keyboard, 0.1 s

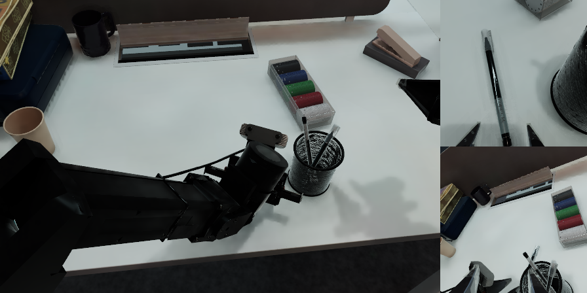R 250 316 344, -53 31 79, 79 53 32, 37. L 75 560 381, 29 60 75, 93 0 -37, 32. Camera 605, 0 79 62, 100 0 0

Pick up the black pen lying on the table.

R> x1 L> d1 f4 w3 x1
